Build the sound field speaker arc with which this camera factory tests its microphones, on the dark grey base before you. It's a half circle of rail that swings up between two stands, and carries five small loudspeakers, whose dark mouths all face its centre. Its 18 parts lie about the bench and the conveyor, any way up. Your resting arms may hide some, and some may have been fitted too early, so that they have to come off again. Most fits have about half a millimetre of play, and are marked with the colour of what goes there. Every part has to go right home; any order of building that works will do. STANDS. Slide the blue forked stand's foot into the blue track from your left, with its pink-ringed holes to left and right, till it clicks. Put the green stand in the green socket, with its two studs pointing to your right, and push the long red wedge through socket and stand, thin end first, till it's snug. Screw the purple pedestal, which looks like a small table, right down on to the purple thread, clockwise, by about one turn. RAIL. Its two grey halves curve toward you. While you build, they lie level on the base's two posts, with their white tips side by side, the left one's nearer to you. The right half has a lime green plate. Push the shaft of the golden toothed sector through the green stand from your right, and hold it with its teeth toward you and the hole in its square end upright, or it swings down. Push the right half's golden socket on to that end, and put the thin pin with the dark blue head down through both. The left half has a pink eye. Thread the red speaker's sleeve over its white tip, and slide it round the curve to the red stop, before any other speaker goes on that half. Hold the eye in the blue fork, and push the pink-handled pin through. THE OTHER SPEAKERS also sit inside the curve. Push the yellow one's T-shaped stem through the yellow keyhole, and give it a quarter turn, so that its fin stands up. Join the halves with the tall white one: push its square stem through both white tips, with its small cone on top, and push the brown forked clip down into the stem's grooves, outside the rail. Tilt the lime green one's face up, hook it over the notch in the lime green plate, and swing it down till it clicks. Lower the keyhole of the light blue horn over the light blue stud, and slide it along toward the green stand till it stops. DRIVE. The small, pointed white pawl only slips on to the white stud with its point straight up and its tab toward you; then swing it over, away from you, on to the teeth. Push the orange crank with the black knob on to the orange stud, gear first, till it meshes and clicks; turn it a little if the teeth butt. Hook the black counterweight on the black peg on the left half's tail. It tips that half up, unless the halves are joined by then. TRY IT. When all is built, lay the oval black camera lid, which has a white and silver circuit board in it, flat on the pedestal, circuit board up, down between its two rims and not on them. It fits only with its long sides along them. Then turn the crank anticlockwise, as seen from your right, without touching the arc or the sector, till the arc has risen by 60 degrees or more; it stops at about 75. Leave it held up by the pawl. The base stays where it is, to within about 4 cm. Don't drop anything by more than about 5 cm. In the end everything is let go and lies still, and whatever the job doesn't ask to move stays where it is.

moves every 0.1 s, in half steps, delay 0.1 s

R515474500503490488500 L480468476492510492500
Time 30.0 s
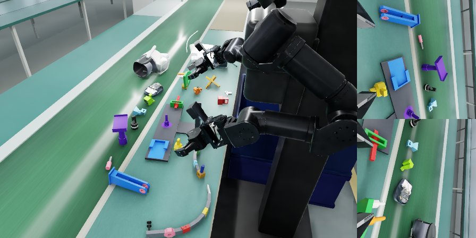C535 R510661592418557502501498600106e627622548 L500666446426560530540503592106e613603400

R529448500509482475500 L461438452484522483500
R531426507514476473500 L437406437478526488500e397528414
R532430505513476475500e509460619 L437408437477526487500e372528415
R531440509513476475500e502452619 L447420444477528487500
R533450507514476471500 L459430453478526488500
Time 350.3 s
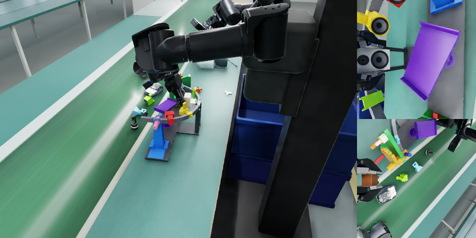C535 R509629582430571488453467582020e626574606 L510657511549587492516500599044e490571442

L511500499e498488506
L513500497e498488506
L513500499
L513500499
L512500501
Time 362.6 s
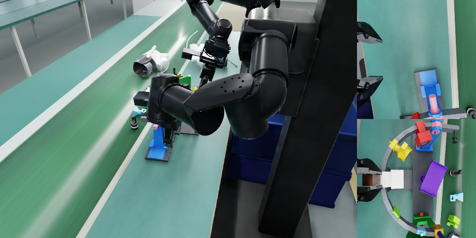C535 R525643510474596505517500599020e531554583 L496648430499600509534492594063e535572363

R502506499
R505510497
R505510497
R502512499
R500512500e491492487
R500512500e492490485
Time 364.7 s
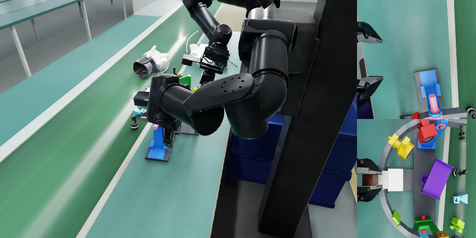C535 R525650510474597505517500599020e528556580 L496648431499600509534492594063e535572363

hold
R500502500
R502502501
R502506501501500498490
R502510501
R502512501
R502514501
R502510501
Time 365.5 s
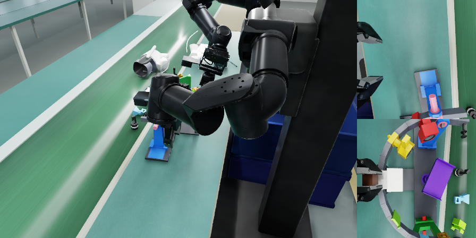C535 R525652510475597505517500599020e528557579 L496648431499600509534492594063e535572363

R500504500
R500504500
R500500500
hold
hold
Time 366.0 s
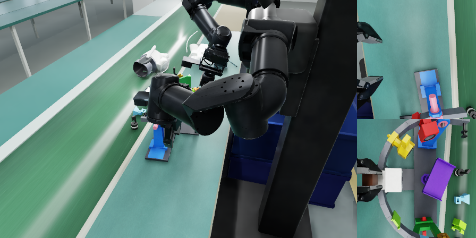C535 R525652510475597505517499599020e528557579 L496648431499600509534492594063e535572363

hold
R500500500500500500521
R500500500500500500521
R500500500500500500516
hold
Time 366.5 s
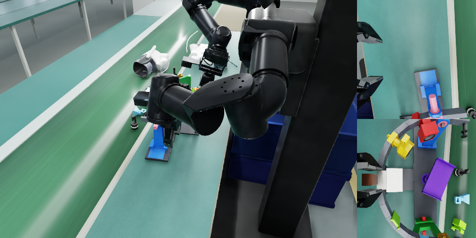C535 R525652510475597505517499599037e528557579 L496648431499600509534492594063e535572363

hold
hold
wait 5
R509476498500500500516
R513452497500500500516
R512442495498500501511
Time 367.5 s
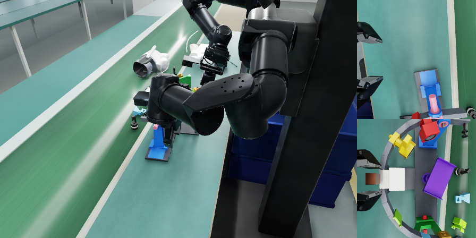C535 R526650510476597505517499599048e529556580 L496648431499600509534492594063e535572363

R507446496
R464466519493496511500
R417482539484492520500
R382494567487498525500
R371496576491500525500
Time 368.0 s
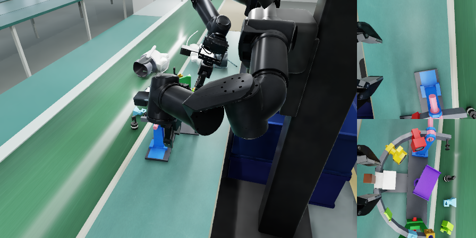C535 R518642513467594496511509599054e535548588 L496648431499600509534492594063e535572363

R369506578496502522500
R370514578499504520500
R385546570503504513500
R395574564506506508500
R408598554510506503500e464560471
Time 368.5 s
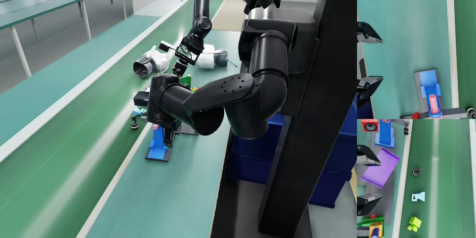C535 R488647530452588493510514599054e541546595 L496648431499600509534492594063e535572363

R416606549511508499500e462570465
R424606543509508496500
R424600541510508494500
R437584534510508492500
R444570528510508492500
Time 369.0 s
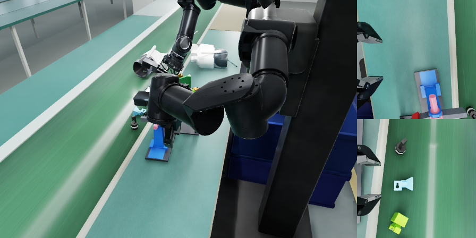C535 R467671542454589503517505598054e532559585 L496648431499600509534492594063e535572363

R458550517506504493500
R467538514504502495500
R483520508
R496508501e502514499
Re505510505
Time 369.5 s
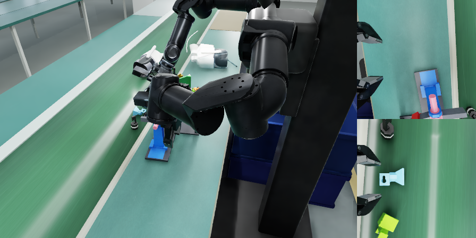C535 R459681546458590509519500598054e528567576 L496648431499600509534492594063e535572363

hold
hold
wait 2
R490520506502502501500
R481542507
R483548502
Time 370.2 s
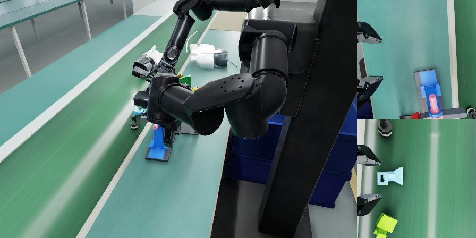C535 R457683547458590509521500598054e528569576 L496648431499600509534492594063e535572363

R489544501500502500500
R492532500e506538487
R496526499e507534491
R497518497
R496512499
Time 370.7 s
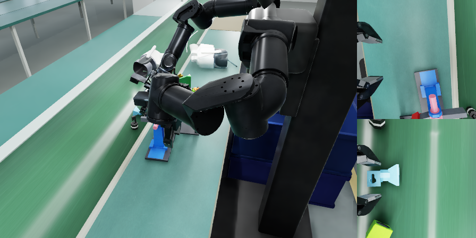C535 R454691548457590510522499598054e528578571 L496648431499600509534492594063e535572363

R497506495
R499502496
R501500496
R501500496
R501500496
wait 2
R499500498500500500465
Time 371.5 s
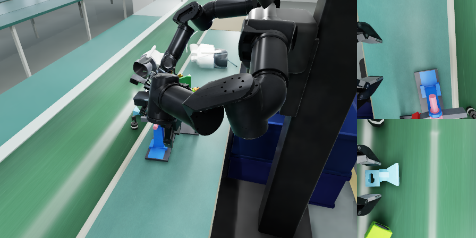C535 R454692548458590510522499598054e528579570 L496648431499600509534492594063e535572363

R499500498500500500465
R500500500500500500475
R501500502501500498489
R501500502501500498489
R499500502500500500489
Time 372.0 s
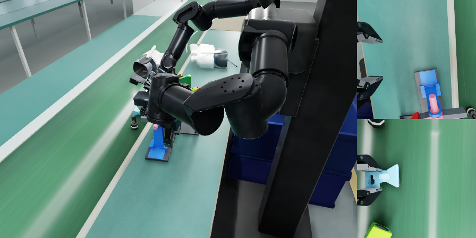C535 R454692547458590510521499598030e528579570 L496648431499600509534492594063e535572363

hold
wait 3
R502474501
R502448501
R510418488499490504490
R524404473498480506490
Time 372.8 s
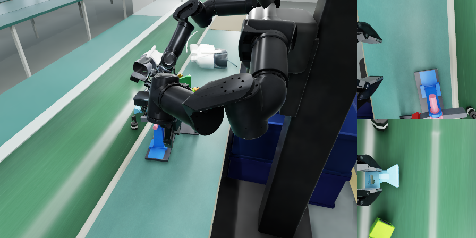C535 R456686547458590509520499598031e528574574 L496648431499600509534492594063e535572363

R543394464498474506490
R550384462498470506490e535424570
R553380459498468508490e542426566
R552380456496470507490
R556382455496468507490
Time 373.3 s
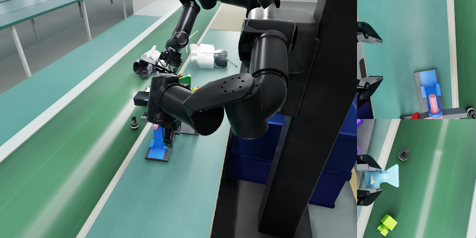C535 R468661537454589497495500600031e535556588 L496648431499600509534492594063e535572363

R553380457497466510490
R566400448497460510490
R580420437497454510490
R591458434497450510490
R593484434497450510490
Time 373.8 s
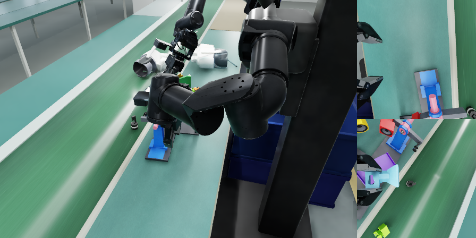C535 R486639523452585478460501591031e544542596 L496648431499600509534492594063e535572363

R586500445498458506490
R573500452498464506490
R553500467499472504490
R540500474499480502490
R518500486499490502490
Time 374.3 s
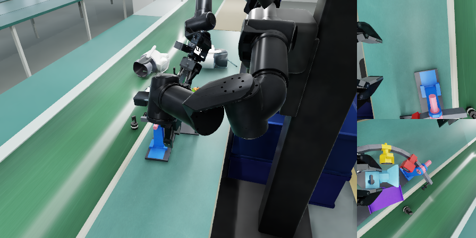C535 R504638511457582462432499573031e546542598 L496648431499600509534492594063e535572363

R508500494e503508503
hold
hold
hold
hold
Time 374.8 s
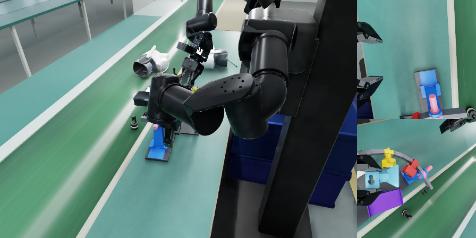C535 R506638510458582460430499571031e546543598 L496648431499600509534492594063e535571363

L500472500502508501500
L502444501506516502500
L496438499511526507500
L499450498512532508500
L504470495511534507500
L505480495511534507500
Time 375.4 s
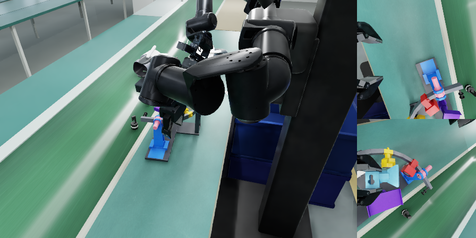C535 R505638510458582460430499571031e546543598 L497637431499598518552485584063e535558362

L508484494511538505500
L507484496513542506500
L507486498516542509500
L508484500516544509500
L512486501517548507500
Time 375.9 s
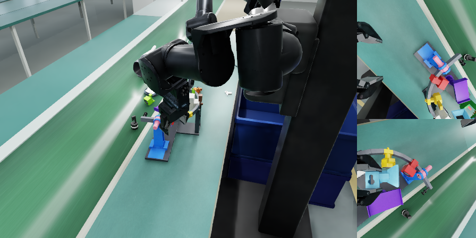C535 R505638510458582460430499571031e546543598 L499634431502595531579479557063e538544361

L512486508519552507500
L513488528521554508500
L509490550521554506500
L503494588521552506500
L495494615521548506500
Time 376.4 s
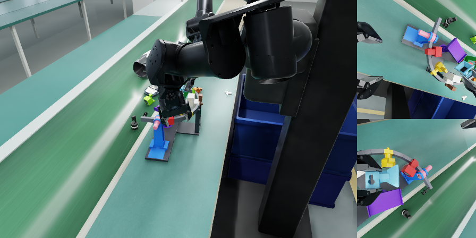C535 R505638510458582460430499571031e546543598 L500631438514589543597480510063e540543362

L495492625521544506500
L493490623521540506500
L494488635524544504500e436656582
L492490643523550506500
L492490643523550506500
